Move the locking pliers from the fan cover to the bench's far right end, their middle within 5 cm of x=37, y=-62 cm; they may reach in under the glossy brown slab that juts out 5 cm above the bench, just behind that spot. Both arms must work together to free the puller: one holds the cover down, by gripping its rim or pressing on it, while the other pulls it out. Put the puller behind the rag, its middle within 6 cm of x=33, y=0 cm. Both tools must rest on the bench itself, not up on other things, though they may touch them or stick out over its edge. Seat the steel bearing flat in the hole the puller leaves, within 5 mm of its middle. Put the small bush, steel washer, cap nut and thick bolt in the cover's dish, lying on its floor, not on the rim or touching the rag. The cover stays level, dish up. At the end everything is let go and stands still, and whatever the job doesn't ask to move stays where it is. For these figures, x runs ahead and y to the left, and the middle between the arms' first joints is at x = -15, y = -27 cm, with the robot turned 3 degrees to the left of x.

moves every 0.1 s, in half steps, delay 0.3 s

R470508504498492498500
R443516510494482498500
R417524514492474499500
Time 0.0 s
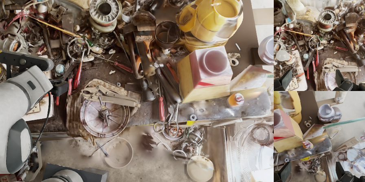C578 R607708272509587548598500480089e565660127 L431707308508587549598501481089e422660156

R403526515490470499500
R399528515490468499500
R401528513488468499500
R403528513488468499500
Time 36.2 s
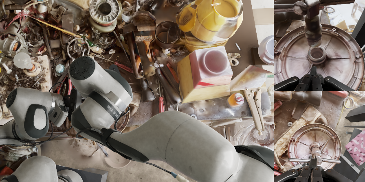C578 R465765296505599491539490408003e547649231 L453800294568573498496500400000e360669233

R484504501 L488512495
R486504501 L488512495
R486504503 L488512495
R488504503 L488512495
R490504503 L488512495
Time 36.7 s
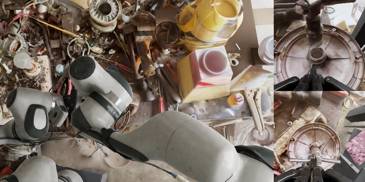C578 R465764295504599490540489409003e547649231 L453800294568573498496500400000e360669233

R494504502 L488512495
R498502502 L488512495
L488512495
L488512495
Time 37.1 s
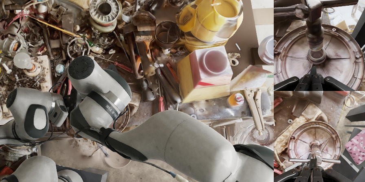C578 R463765295504599490541489409003e547650232 L453800294568573498496500400000e360669233

L488512495
R502492532 L474492496
R502484560 L460472497
R504478584 L446452498
R507484570 L449454493
R503498572 L445448488498500504500
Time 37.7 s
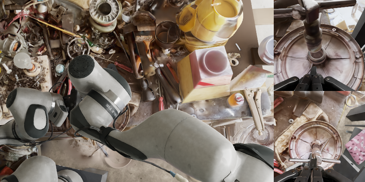C578 R463764297503599490541490409003e547651233 L453800295568573498496500400000e359668232

R497510576498500494498 L445444484498500506500
R494516587498498494498 L443436484496500506500
R495516571499498492498 L456452479496500506500e527468418
R493522575499498492498 L451454481495498508514e531468422
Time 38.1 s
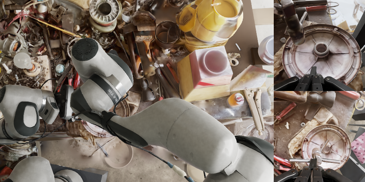C578 R463762308500600490540491409003e546654237 L446794297568573500498501400000e359666222

R489526577499498490498 L445454484495496508509
R484530587501498490498 L435446490495494510505
R487524569501498490498 L445458488495496508500
R483530571503498492498 L441458490493494511513
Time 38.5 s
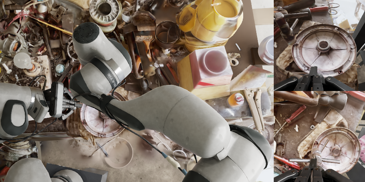C578 R461764319499599489540490409003e544662244 L438786298566575502500502400007e362663210

R483532575503498492498 L439454492493494511513
R482536585503498490498 L432448497493494511510
R486528565503498490498 L449460491493496509500
R487534549503498492498 L445464492492494507500
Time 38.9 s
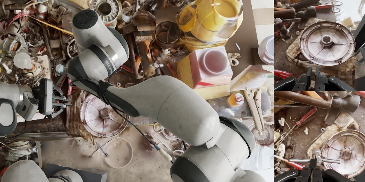C578 R459768330499599488540490409003e539676250 L428779301562578505505503400021e366661201

R488538533505498492498 L440466496492494507500
R492540525505498492498 L428462501493492509500
R497528516505496490498 L448470496492496507500
R499520510505496490498 L444476498490496505500
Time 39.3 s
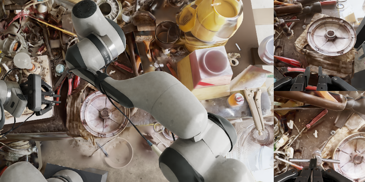C578 R458773338499599487540489409003e535688254 L419774303558581507508503400022e369660196

R500516506505496490498 L440480500490498505500e510488503
R502514504505498490498 L426482507490496505500e507488510
R504508500505498490498 L446486502490498505500
R504508500505498490498 L442494506490500505500
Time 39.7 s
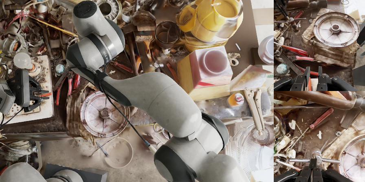C578 R457778340499599488540489409003e532696255 L409770306555583510512504401022e370659194

R504506500505498490498e483516493 L439500510490500505500
R504508500505498490498 L427502517490500505500
R504506502505498490498 L445502510492502505500
R502504502505498490498 L441502510492504505500
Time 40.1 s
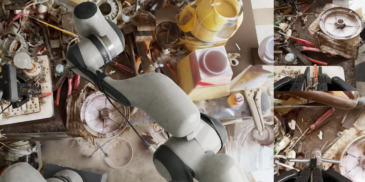C578 R457780340499599487540489409003e532698255 L399768310553584511516503401022e370659194

R502502502505496490498 L435502512492504507500
R502500500505496490498 L421504517492504507500
R504498498505496490498e487504491 L440502508492506507500
R506498498505498490498 L437502512492506507500
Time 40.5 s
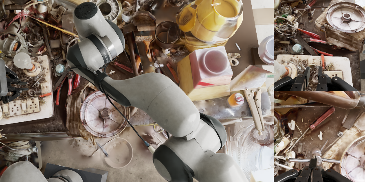C578 R457781341499599487540489409003e532699255 L389768314551585513520502402022e367660198

R504498496505498490498 L435502514495506508500
R504498498504498494498 L427502517495504508500
R504498498 L439500512495506508500
R504498500 L465510510494508506500
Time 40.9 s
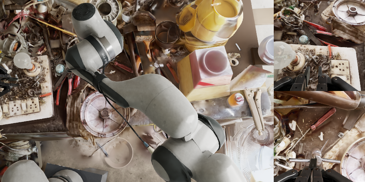C578 R457781341501599489541489409003e531700255 L379770319549586513523502403022e365661203

R506498500e502500502 L489518509494508504500
R506498500 L505524508494510504500
R504498500e502500502 L507522508496508504500
R502498496e502500500 L505516510498506504500e493508518
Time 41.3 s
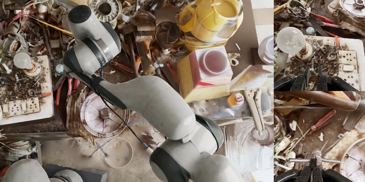C578 R457781341503599490542490410003e530700254 L370771323547587513524501403022e363662208

R500498496 L503512510e493508513
R498498494e500500500 L501508510
R498498494 L503508512
R498498494 L505508514
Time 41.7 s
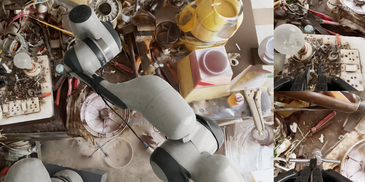C578 R457781341504599491541490409003e530700254 L372776324546588510522499402022e362663212

R498498494 L505506512
R498498498e498504500 L503502510
Re498506500 L500496506
R496500502e496510500 L500494504
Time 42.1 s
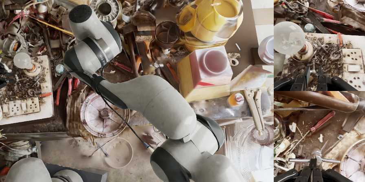C578 R458781341504599490541489409003e530699254 L372778325546588510521499402022e361664213

R496502502e496512500 L500492504
R496502502e496512500 L500492504
R496502502e496514500 L500492504
Re496514498 L500492502
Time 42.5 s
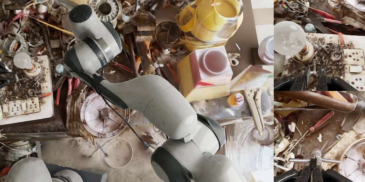C578 R458781340504599490541489409003e531698254 L372779326546588510521499402022e360665214

L502494502
L502496500
L502496498
L500498496
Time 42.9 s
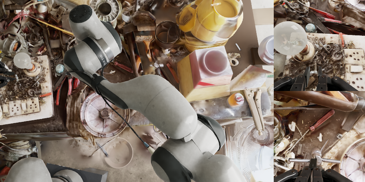C578 R457781340503599490541489409003e531698255 L372779326546588510521500402022e360665214

L500500496
L500500496
L500500496
L500500496
L500500496
L500500496
L500500496
R500504502 L510520497
R500508502 L520542501
R500508502e496516500 L530558502500498498500
R500508502e496516500 L537568510
R498506502500500500518 L535558514
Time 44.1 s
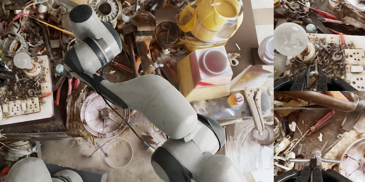C578 R457781340503599490541489409003e531698255 L372779326546589510521500402022e360665215

R498504502500500500518e496514500 L527544516
R498504502500500500536 L519530515
R500508498500500498527 L511522511
R502512494498500498518 L509520509
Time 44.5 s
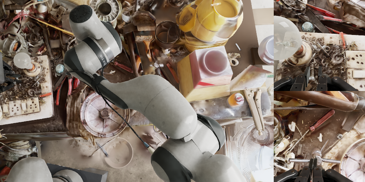C578 R457781341503599490541490409009e531699255 L376787326547588509521499402022e358668217

R502510494498500498509 L507520510
R500476498 L509518509
R500440502 L509518509
R498412504 L509518509
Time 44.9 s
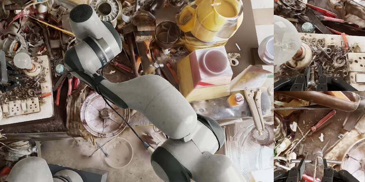C578 R457782341503599490540490409041e530700255 L377789326547588509521499402022e357669218

R498426504 L509516507
R504448500502502500500 L507514508
R519472487500504500500 L507512508
R542472469500512498500e559340488 L505510508
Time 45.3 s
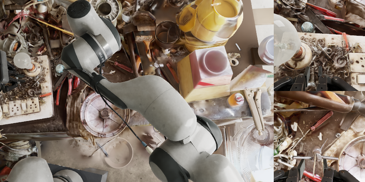C578 R457774341503599490540489409041e529701254 L378790327547588509521499402022e357670218

R553464460500514498500e571314481 L505510508
R578464439500518498500e586286466 L504508506
R599470417500522498500 L502506502
R619496390496524494500
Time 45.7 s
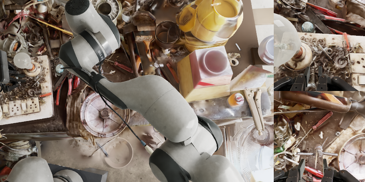C578 R457769342502600492537492407041e531694253 L378791327547588510522499402022e357670219

R610532384489518491500
R595554389487512489500
R572550411491506491500
R571524425498512496500
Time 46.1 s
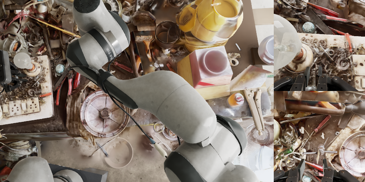C578 R462759342498600497528498404041e538677251 L379792328547588510522500402022e357670220

R581502426502518498500
R599492419504524500500
R589488430502518500500
R595490423504520500500 L498498498498500502478
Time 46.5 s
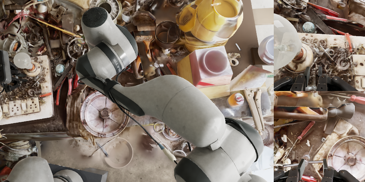C578 R469767332502600492524492403041e543667248 L379792328547588511522500402022e357670220

R599494419504522500500 L500498498500500502478
R606500411504526500500 L502500498500500500482
R589498424504520500500 L502500500500500500492
R593498422504522500500 L502500500500500500493
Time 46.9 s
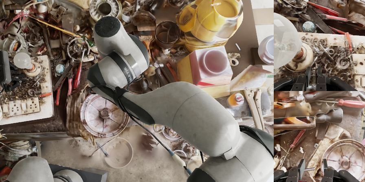C578 R477766326501600493515493401041e548658242 L379792328546588510522500402013e357670220

R597498419506524500500 L502500500500500500493
R604500413506526500500
R589498426504520500500
R593498426506520500500
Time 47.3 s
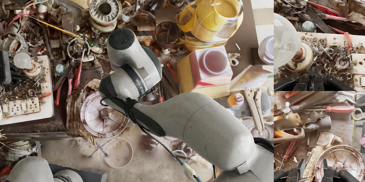C578 R487767318501600494505494400041e553650235 L379792327546588510522500402007e357669220

R597500425506524500500
R607504419506528502500
R589504430506522502500
R594506432506522502500
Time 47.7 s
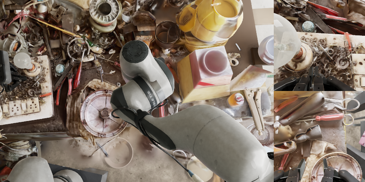C578 R497767311501600496494496400041e557643227 L379792327546588510522500402007e357669220

R598508431506524500500
R609514428506528500500
R590510440506522500500
R594514440504522502500
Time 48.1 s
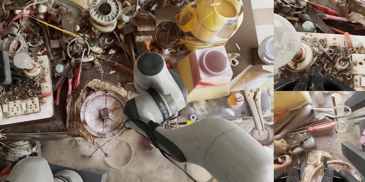C578 R505768305501600497485497401041e561639221 L379792327546588510522500402007e357669220

R598516441504524502500
R608522439504526502500
R591518448504520502500
R591522450502522502500
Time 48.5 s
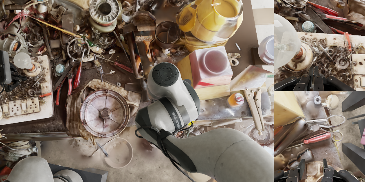C578 R516770300501600498474499403041e564636215 L379792327546588510522500402007e357669220

R595526452502524502500
R605532453504526500500
R587524458504520500500
R587526456504522500500
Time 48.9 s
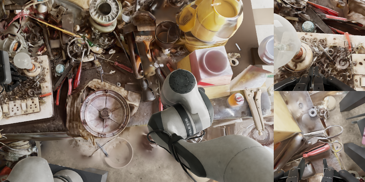C578 R526774296500600498465499406041e566635212 L379792327546588510522500402007e357669220

R591528456504524500500
R597530455504524500500
R585526458502520500500
R570528463502514500500
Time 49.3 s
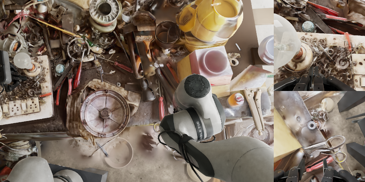C578 R537778294500600498455499410041e568634212 L379792327546588510522500402007e357669220

R554532468504510502500
R546534471504508502500
R542538473502506500500
R540536473
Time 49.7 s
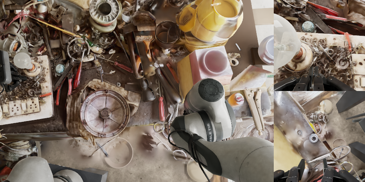C578 R546782293500600498448499415041e570634212 L379792327546588510522500402007e357669220

R536532476
R534528476502502500500
R534526476
R534524476502502500500
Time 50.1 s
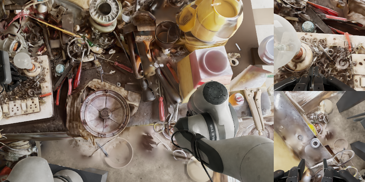C578 R550786292500600499445499416041e570635214 L379792327546588510522500402007e357669220

R534524476
R530518476
R528514474
R524510474
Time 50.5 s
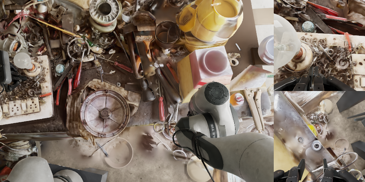C578 R551789293500600499444499417041e570636217 L379792327546588510522500402007e357669220

R524508474
R524508474
R524508474
R522506474
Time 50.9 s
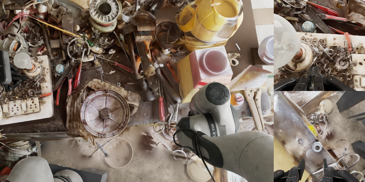C578 R552790293500600499443499418041e570637218 L379792327546588510522500402007e357669220

R515500481
R507496489
R502490496
R500490498
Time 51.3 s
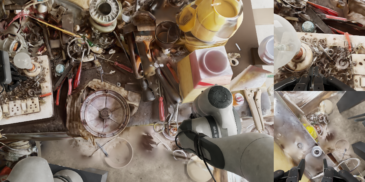C578 R554792291500600499444499417041e571636218 L379792327546588510522500402007e357669220

R500492500
hold
hold
hold
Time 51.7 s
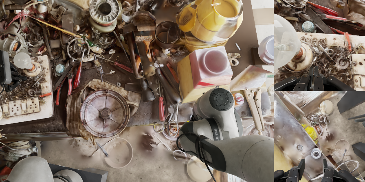C578 R555791290500600500444500417041e571636217 L379792327546588510522500402007e357669220

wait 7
R500522498 L498478500
R502540496 L496458498
R502552496 L489434485
R502556502 L480416465
R502556506 L475408452
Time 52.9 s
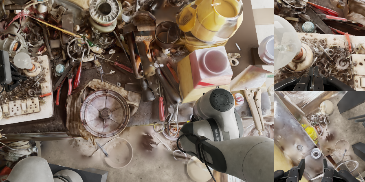C578 R555791289500600500444500417041e571636217 L379791328546588511522500402007e358669219

R501540508 L481432455
R499530512 L517450451498506498493
R497524514 L555462450498512496493
R497520516 L579464451500516494493
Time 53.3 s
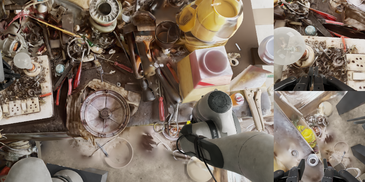C578 R556798287501600498445498417041e570638222 L376780326545589511523501403007e360665214

R497520516 L589474452500518496493e526476466
R497520516 L591484452500518496493
R497522518 L593492454500518496493
R495518518 L566494466500512496493
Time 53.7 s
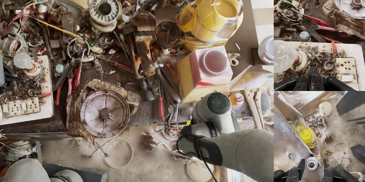C578 R556801286500600498445498417041e570640225 L384774321545589508518500402007e364661208

R495514518 L566496469500512498493
R495510518 L568494471502512498493
R495508520 L582494470502514500493
R495508520 L563496478502508500493
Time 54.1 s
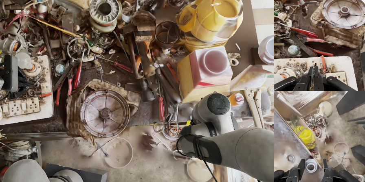C578 R556802286500600498445498417041e570640226 L395773316546588504510499400007e366659206

R495508516 L565500478502508500493
R497508510 L567502477502510500493
R496504504 L579502477504512500493
L561502484504508500493
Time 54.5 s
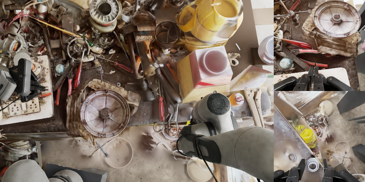C578 R556803288500600499445499417041e570641227 L406773312547588500503499400007e367658206

L565506486502508500493
L571510487502508502493
L583512488502510502493
L566510494502508502493e500496526
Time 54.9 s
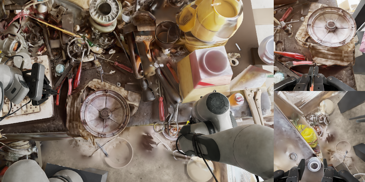C578 R556804289500600500444500417041e569642229 L417773308547588497497499400007e368657206

R502498498500500500460 L568516495502508502493e498496536
R502498498500500500460 L572520497502506500493
R500498498500500500462 L584524496502506500493
R500498498500500500472 L564522498
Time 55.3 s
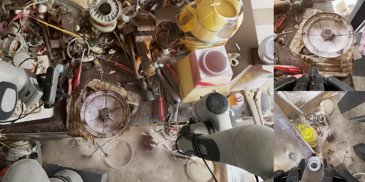C578 R556804289500600500444500417040e569642229 L428775306547588495492499400007e368656210

R500498498500500500474 L564526500502504500493
R500498498500500500474 L566530502502506500493
R500498498500500500474 L578536501502506500493
L560530502
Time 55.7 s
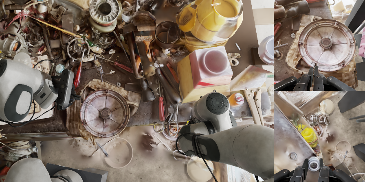C578 R556804289500600500444500417026e569642229 L439778304547588494488499401007e368656217

L558538502500504502493
L554546502502504502493
L552548502
L540554503
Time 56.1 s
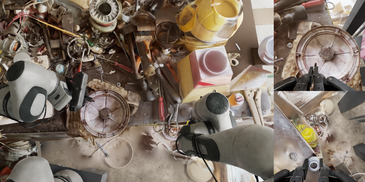C578 R556804289500600500444500417026e569642229 L450782304547588492485499401007e369655227

L524554504e513514573
L511552507e508516562
L503538512
L501530516
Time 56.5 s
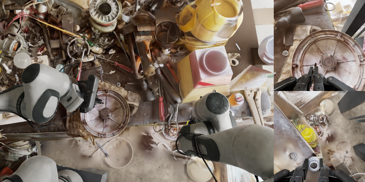C578 R556804289500600500444500417026e569642229 L458789303547588491482500402007e372655238

L501524518
L501524516
L501522516
L503520516
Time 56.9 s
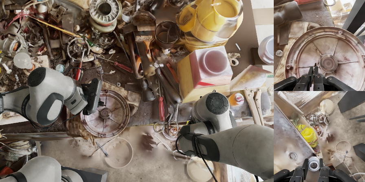C578 R556804289500600500444500417026e569642229 L459795302546588491482500402007e373657245

L503520516
L501520516
L501516516
L501512516
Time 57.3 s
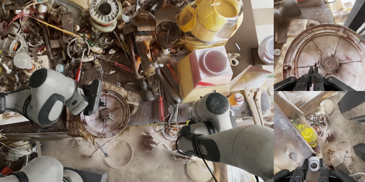C578 R556804289500600500444500417026e569642229 L459798302546589491482500402007e374657248

L503506516
L503504516
L503504516
L503504516
